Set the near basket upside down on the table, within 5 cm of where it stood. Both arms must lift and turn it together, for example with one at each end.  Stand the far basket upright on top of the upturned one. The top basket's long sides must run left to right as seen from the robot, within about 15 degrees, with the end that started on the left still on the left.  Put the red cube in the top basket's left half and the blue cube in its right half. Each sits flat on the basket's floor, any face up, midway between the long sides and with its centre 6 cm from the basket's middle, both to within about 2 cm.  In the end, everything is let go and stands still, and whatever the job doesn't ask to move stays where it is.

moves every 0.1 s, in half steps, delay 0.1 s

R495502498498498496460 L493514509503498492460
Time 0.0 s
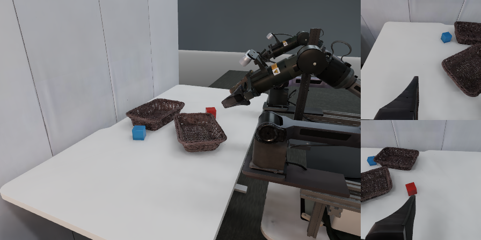C524 R592556556416549524530503595100 L533559418423554534538496593099

R490506496496496491460 L485530517504498483460
R479510492494490481460 L477548532509498470460
R471512488494486475476 L470558541511498460477
R461516486490482467489 L469560544514496455489
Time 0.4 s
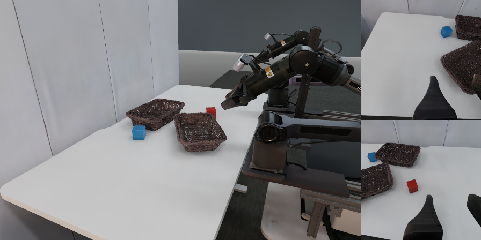C524 R590557556419554521527504596050 L531564421429562534536491593049

R456520484490482461500 L468558542513494453500
R451524482489482459500 L470556541513494453500
R448524481488482457500 L470554541513492453500
R445526478488482457500 L471556540513490453500
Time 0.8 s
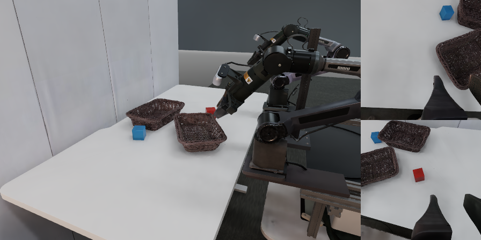C524 R583561553431572510519505598043 L527573427447577536530478593043

R440528477488482457500 L471556539513490453500
R435532475488484457500 L470558541513488453500
R430534480490486456500 L468558542512486456500
R451524482492488471500 L472536531508490473500
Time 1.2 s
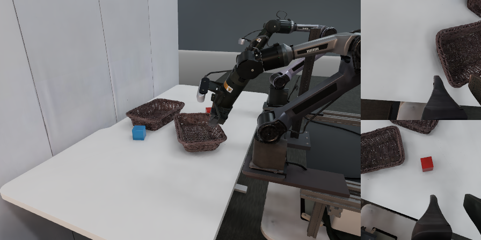C524 R573566549450587498511508599043 L523584433469588537516466593043

R450524480491488473500 L474534531508490477500
R442528477490488472500 L475540534506490473500
R438528476491486473500 L475544534506490473500
R435530475492488475500 L477542534505490476500
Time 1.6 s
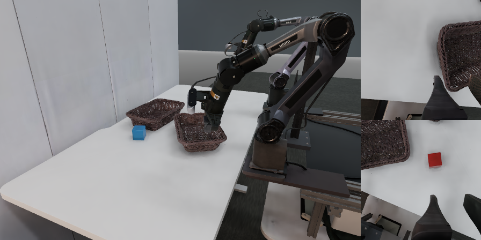C524 R563571546466594491506512599043 L520591437482591538504462592043

R433532474490488476500 L482542529504490479500
R427532472491488478500 L482540529503490481500
R450524480493490483500 L488528523503492488500
R451526477492492486500 L490518517503494492500
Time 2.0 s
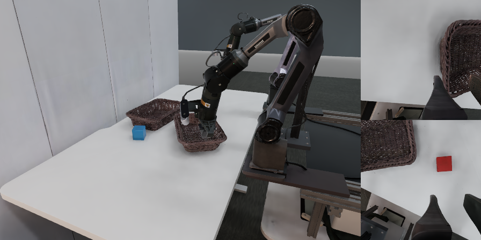C524 R551576543479597485503516599043 L518598441493592538494461592043

R444528476492492486500 L493512514502496495500
R432532472490490487500 L494512511
R450524480493492490500 L495510509
R452524479492492492500 L497506508
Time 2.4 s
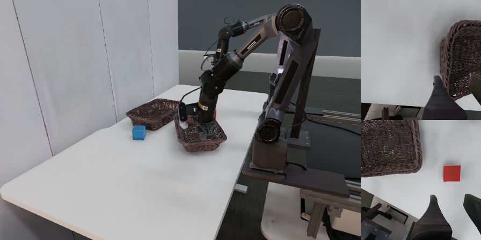C524 R541581539486597480500520598043 L517601442495592538491461592043

R444526476492492492500 L496502506
R430532473491492493500 L498502505
R449524478493492494500 L498502505
R451524477492492497500 L498502505
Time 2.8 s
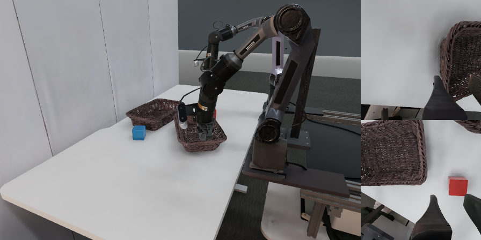C524 R531586536489596476498524597043 L517601442494592539491461592043

R444526476492492497500 L498502505
R432532472490492498500 L498502505
R452524479492494497500 L498500505
R458528477492494497500 L499500503
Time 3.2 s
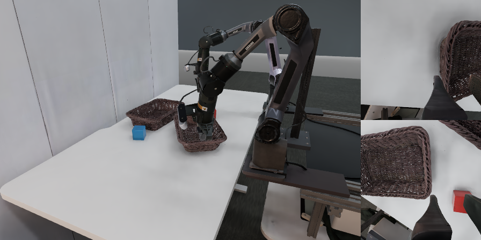C524 R521591533490595472496528596043 L517601443495592539491461592043

R458530477492494497500
R454532474492492497500
R462530477492492497500
R477520482495494498500
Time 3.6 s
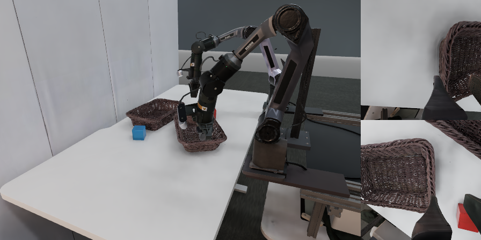C524 R513596530491594468494531595043 L517601443494592539491461591043

R487516484497496497500
R492516486497496497500
R492518486497496497500
R493518488496496495500
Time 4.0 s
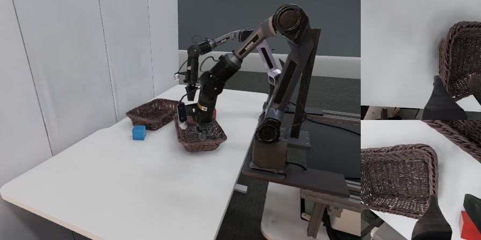C524 R510599528493594467493533594043 L517601443494592539491461591043

R493514488497496497500
R495512489497496497500
R500512489497496497500
R500512489497496497500
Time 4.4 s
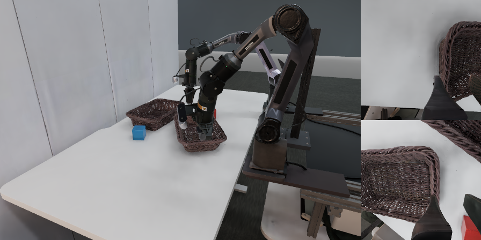C524 R508602526494594465493534594043 L517601443494592539491461591043

R501508493498496496500
R502504495
R502500495
R505500496
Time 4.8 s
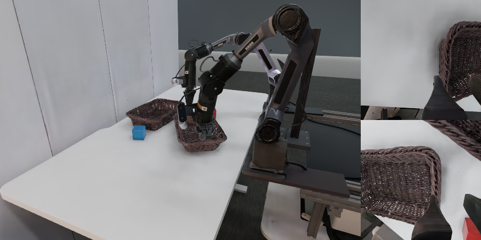C524 R508604526495593465493535593043 L517601443494592539491461591043

R505500496
R506500498
R506500498
R506500498
R506500498
R506500498
R504500498
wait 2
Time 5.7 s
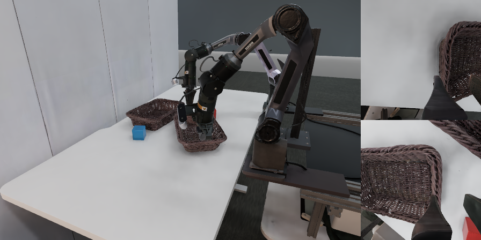C524 R509604526496593465492535593043 L517601443494592539491461591043

hold
hold
R496518486500500500493 L498518512499500498494
R494536476500500500493 L494536522499500498494
R492550471 L492550527
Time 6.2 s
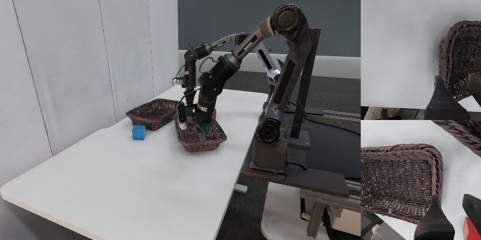C524 R509605524498593464491535593037 L517604445496592539491461592037

R491552473 L492550527
R493546479 L494542522
R494540485 L496534517
R495534489 L497528512
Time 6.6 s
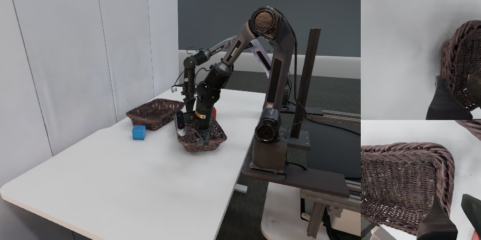C524 R508612520498593464491535593037 L515610448495592539490461592037

R496530491 L499524509
R497526493 L501522508
R498518494 L502514504
R498516494 L502514504
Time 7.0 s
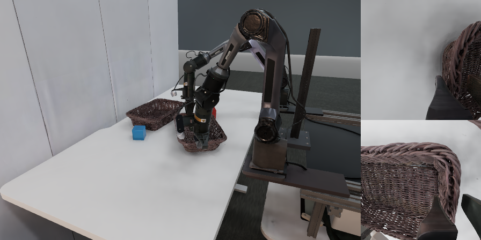C524 R508616519498593464491535593037 L515614450495592539490461592037

R498518494 L502514504
R498520494 L502516506
R498520496 L502514506
R499514498 L503508503
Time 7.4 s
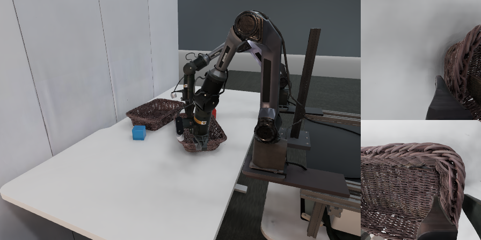C524 R508618518498593464492535593037 L514617451494592538490461592037

R500510500 L503504501
R500506500
R500506500
R498504501
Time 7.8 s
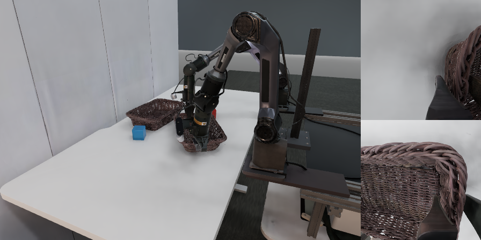C524 R508619518498593464492535593037 L514617451494592538490461592037

R498504501
R498504501
R498504501
R498504501
R500504500
R500504500
R502502499500500500464 L502500499502500499463
R500500500500500500464 L500500500502500499463
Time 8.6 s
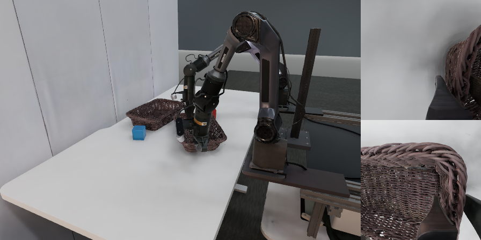C524 R508620518497593465492535593030 L514618451494592538490461592030

R500500500500500500479 L500498500500500500478
R500502500500502500488 L500500500500500500485
R500502500500502500488 L500500500500500500485
R500502500499502498488 L500500500500500500485
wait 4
R507482501500510504490 L492480501500508500509
R512462503498514510490 L485460500500516500500
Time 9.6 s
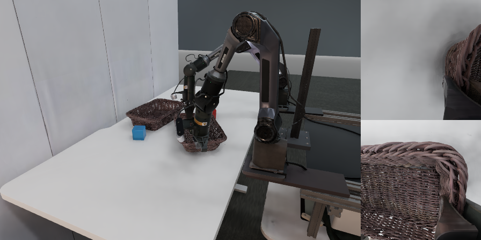C524 R508619518497593464490535593013 L514617451494592539491461592016

R521436504498524520490 L473434503500528500500
R518410506500528530490 L461412506501538502500
R513410505502528540490 L459412506500542504500
R509418501504524546490 L462422503497542503500
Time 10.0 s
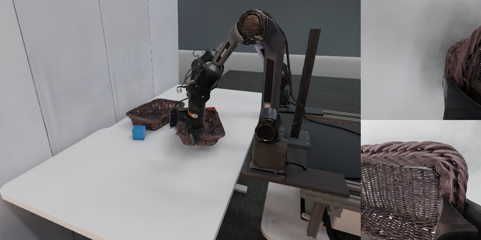C524 R513612518485593465501535594013 L510609452501592539505461592016

R507434497505520548490 L467438499497538503500
R504444494506518550490 L469446498495536504500
R499452494508514551490 L472456496495532504500
R497456493508512551490 L473462498493530503500
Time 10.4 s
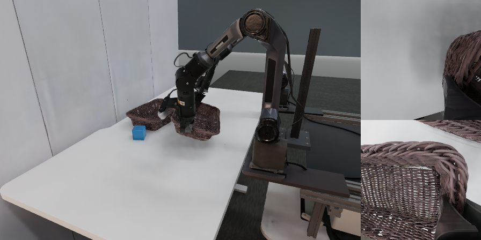C524 R515603518461587471505534594013 L505600452507593537526463589016

R492458492509508553490 L477466497493528503500
R490460496512504554490 L481468497493526503500
R488460497515502555490 L484470498491524504500
R486458497517502556490 L484472498490522507500
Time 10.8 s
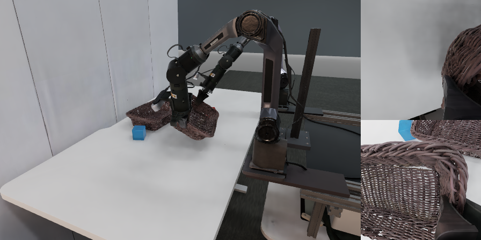C524 R515599517439576478504532595013 L501595452511594532540467586016

R487458499519502555490 L484472498488520507500
R486458502516502554490 L485472500488518507500
R487462501515500546490 L489474500490514507500
R487466501513498540490 L491476499492510506500
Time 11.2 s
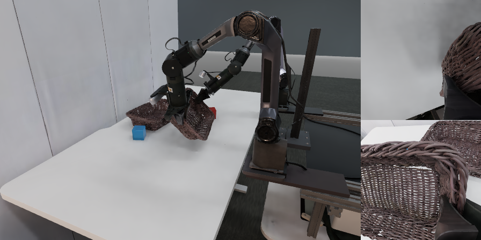C524 R514596517421559485501525597013 L499592452510596525551474582016

R491472499510498528490 L493482499493506503500
R493476499507496521490 L494486501
R495480498506496515490 L496488500
R494482496505496511490 L496492500
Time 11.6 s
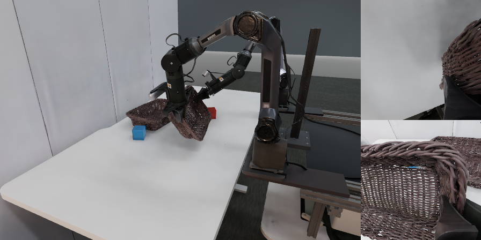C524 R513594518415551488499522598013 L498590452510597521556477580016

R496482495504496509490 L496492500
R496482495504496509490 L496492500
R496482495504496509490 L496492500
R496482495504496509490 L496492500
R496482495504496509490 L496492500
R494482496504496509490 L496494500
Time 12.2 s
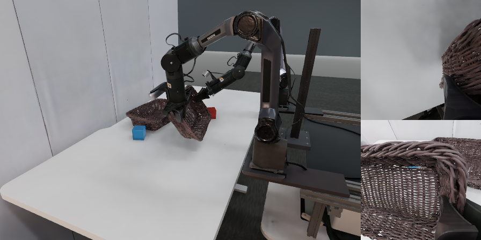C524 R513594518414550488499522598013 L498590452510597520556477580016

R497484497505496507490 L496494500
R497488497504496505490 L496496500
R498488496504496505490 L496498502
R498490496504496505490 L496498502
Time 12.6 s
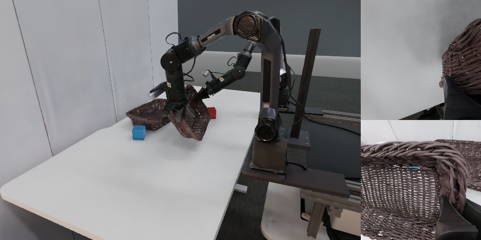C524 R513593518413548488498521598013 L498589452510597520556478580016

R498490496504496505490 L496498502
R498490496504496505490
R498490496504496505490
R498490496503496503490
R498490496503496503490
R498492496503496503490
R498492496503496503490
R498490496503496503490
R498486496505496507508 L496496502504500509490
R497484497508496508500 L494492502505500517490
R495476498512494512500 L493488503508502529490
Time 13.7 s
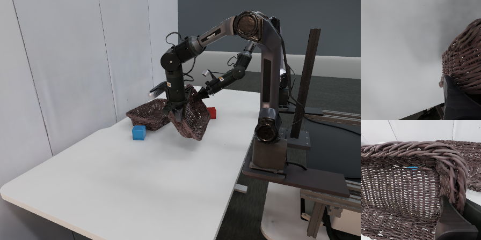C524 R513593518413547488498520598013 L498589452508597521555478580015

R494474501515494515500 L487484505511504541490
R492472501517496515500 L482484508514504548490
R491470499518496516500 L478482509514506553490
R491472499517496515500 L473480509513508557490
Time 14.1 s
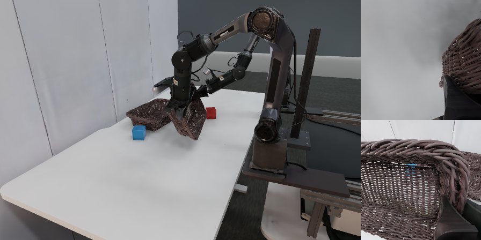C524 R511590519410543490495514599013 L498587452492596526558483580015

R491470499518496516500 L472480510513508557490
R490470498518498516500 L470478511514506559490
R490470498518498516500 L469478509514506559490
R490468498518498516500 L469476509512506560490
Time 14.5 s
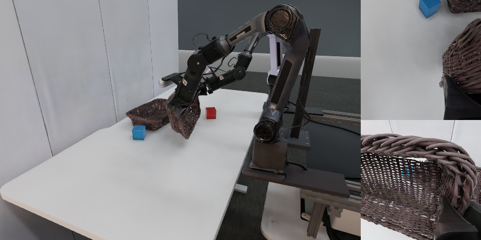C524 R510587520407537494494503600013 L496585454468588534563492578015

R490466496516500517500 L466474508512504560490
R490464496516500517500 L466472508514504559490
R489462494517502519500 L466472508514504559490
R487460495515502520500 L466470508516504558490
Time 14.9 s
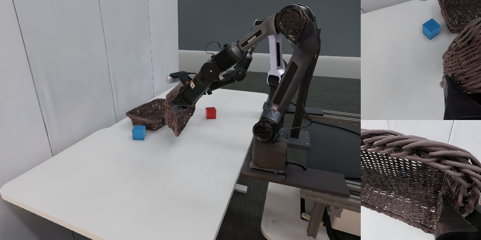C524 R509585522405532498496493600013 L493583456447574541565504576016

R487458495515504520500 L465468509516504558490
R490458496515506520500 L465464509517504560490
R493462494515506520500 L465466510516506558490
R497468493516508517500 L465466510516506558490
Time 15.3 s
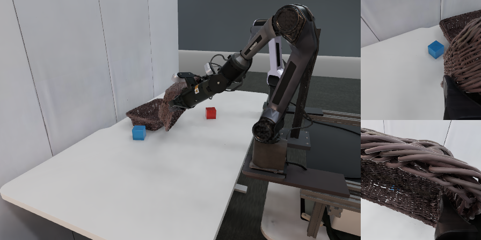C524 R507580524403522506502482598013 L489580458429550549564517575016

R499470492513510516500 L465466510516508558490
R512480486511516511500 L465472510515512550490
R523492484507518506500 L468478511514516542490
R534524479498514494500 L487506505504514520490
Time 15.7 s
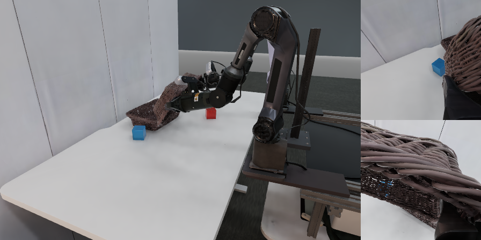C524 R508577525402515516511473596014 L486580461424532557564524573016

R542552476489508485500 L506530499497508503490
R540564472483502481500 L514540492494504496490
R537574474482500477500 L516550491492502492490
R530572474482498477500 L511548491492500492490
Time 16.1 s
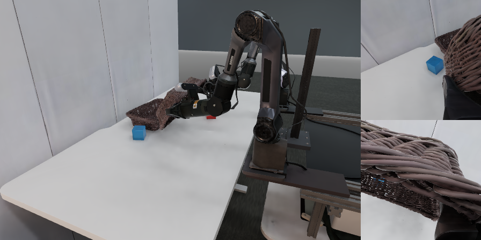C524 R513583524405520523517472595013 L488587461429534561569522569016

R527568476482498479500 L509544492491500495490
R523558477484498483500 L505532491493500499490
R515548479486496487500 L499524494494500502490
R509542481487496490500 L493518494497498503490
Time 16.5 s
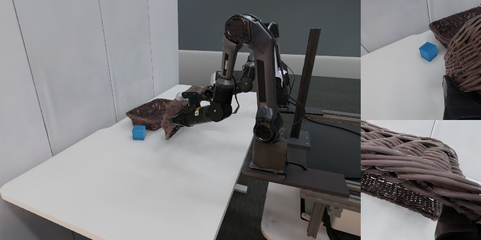C524 R517593523407529523516475595013 L491596461433542561572519567016

R507536482488496492500 L491514495498498505490
R506532482488496492500 L490508496499498507490
R504526483489496494500 L488504497499498507490
R504520483490496496500 L488496497499498509490
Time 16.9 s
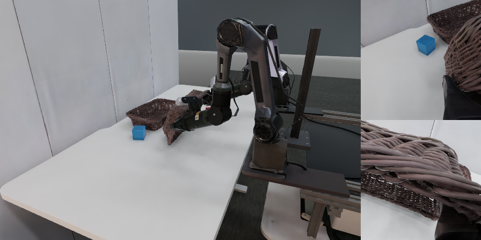C524 R518598523408533523515476596013 L492601460434545560573517566016

R504522483489496494500 L488500497498498510490
R504528483489496494500 L488506497497498508490
R503532481488496492500 L490510496496498506490
R505532481487496490500 L489508494495498504490
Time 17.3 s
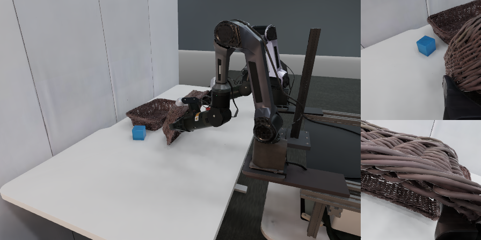C524 R518598523408531523516475596013 L491601461434544561573518566016

R505530481487496490500 L491508493
R505528481487496490500 L492508492
R505528481487496490500 L492508492
R505528481487496490500 L492508492
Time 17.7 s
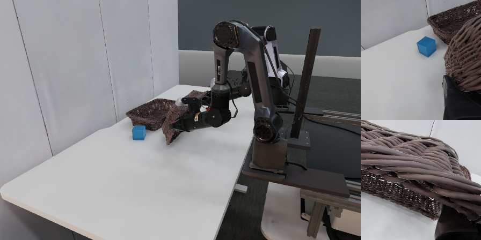C524 R518598524408531523516476596013 L491601461433543561573519566016

R507528480487496490500 L492508492
R505526481487496490500 L492508492
R505526481487496490500 L494508492
R505526481487496490500 L494508492
R505526481487496490500 L494508492
R505526481487496490500 L494508492
R505526481487496490500 L494508492
R505522481488496492500 L494508492
R506520482490496491500 L494508492
R504516483491496493500 L495508493
R504512483491496495500 L495508493
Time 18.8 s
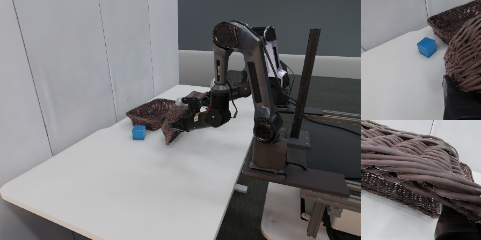C524 R518600524408533523516477596014 L490601461433543561573521565016

R504512483491496495500 L496510491
R504512483493496494500 L497510493
R504512483493496494500 L495508493
R504512483493496494500 L497508493
R504512483493496494500 L497510493
R504512483493496494500 L497508493
R502512484493496494500 L497508493
R502510484494496496500 L497510493
R503508486494496496500 L497510493
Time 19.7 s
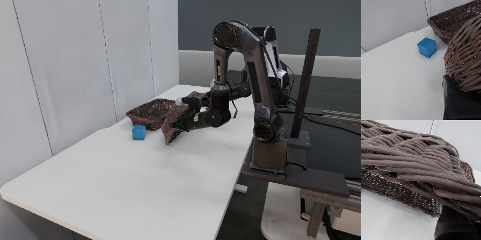C524 R518600524409534523516478596014 L490601461433543561573522565016

R501506487495496498500 L497510493
R501506487495496498500 L497510493
R501506487495496498500 L497510493
R501506487495496498500 L497510493
R501504487495496498500 L497510493
R501504487 L497510493
R502504488 L497510493
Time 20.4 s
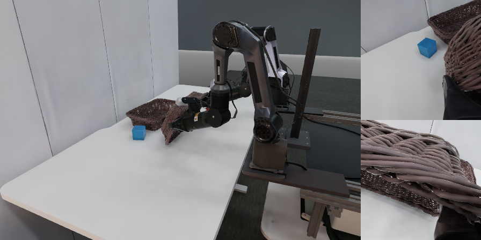C524 R518601523409534523516479596014 L490601461433542561573522565016

R502504488 L497510493500496496490
R502502488 L497510493500496496490
R502502488 L497510493500496496490
R502502488 L497510493500496496490
R502502488 L497510493500496496490
R502502488 L497510493500496496490
R501502491 L497510493500496496490
R501502491 L498510494500496496490
R501500491499498498540 L499510494500496496490
R501500491500498500540 L499510494500496496490
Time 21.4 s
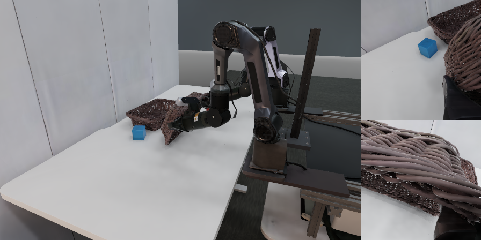C524 R518602522409537521515482597021 L490601461433542561573522565016

R496488502509498505540 L499510494500496496490
R492476521515502511540 L499510494500496496490
R490474533519504509540 L499508494500496496490
R489472540520508511524 L499508494
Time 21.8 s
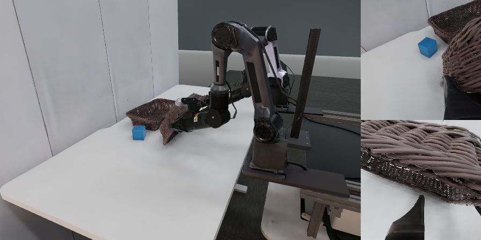C524 R520606515411544512508489599092 L490601461432543560572521566015

R487468547521510515508 L502506495
R485464552522512517500 L505506496
R484462555522512517500 L505506496
R484462555522512517500 L505506496
